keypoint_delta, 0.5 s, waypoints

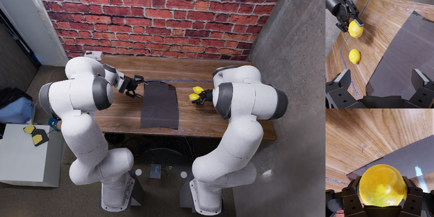R 233 978 695, -68 68 28, -50 -14 -86, 54. L -106 899 703, 84 55 -3, -48 70 -53, 85. Camera 1096, 1 85 53, 100 -1 0

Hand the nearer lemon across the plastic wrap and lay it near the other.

R540542484491497477533518542 L501501501503497504498503499
